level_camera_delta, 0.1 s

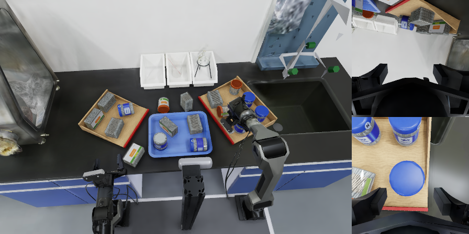R 320 917 571, 33 92 19, 49 1 -87, 83. L -293 846 344, -11 10 99, -97 18 -13, 85. Camera 1032, -1 83 55, 100 1 0

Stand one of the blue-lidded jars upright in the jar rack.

R496485488497513513501
